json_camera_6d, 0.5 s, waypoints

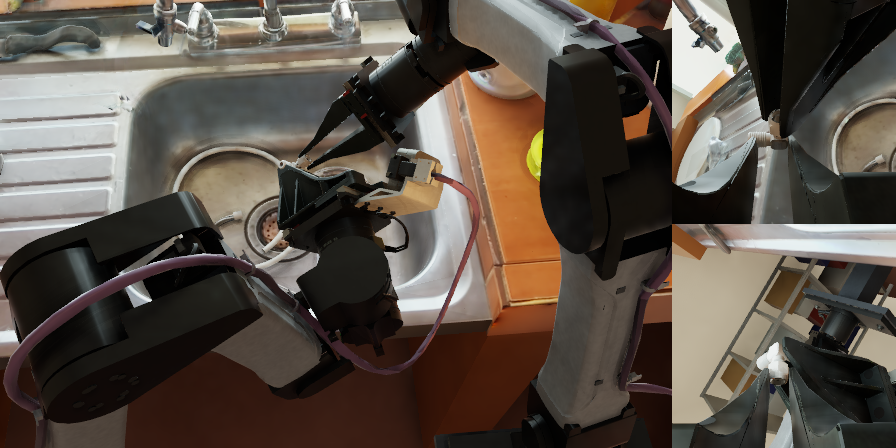R -22 -75 719, -72 49 48, 62 77 14, 12. L -41 -52 715, -25 -86 45, 64 20 74, 19. Camera 701, 0 -50 -87
{"right": {"position": [-0.022, -0.075, 0.719], "rotation": [0.302, -0.403, 0.864, 0.621, 0.771, 0.142], "gripper": 0.012}, "left": {"position": [-0.041, -0.052, 0.715], "rotation": [0.721, -0.476, -0.503, 0.645, 0.196, 0.739], "gripper": 0.019}}

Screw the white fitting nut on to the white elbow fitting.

{"right": {"position": [-0.016, -0.076, 0.718], "rotation": [0.566, -0.021, 0.824, 0.419, 0.868, -0.266], "gripper": 0.000}, "left": {"position": [-0.039, -0.054, 0.714], "rotation": [0.719, -0.463, -0.518, 0.654, 0.199, 0.729], "gripper": 0.000}}
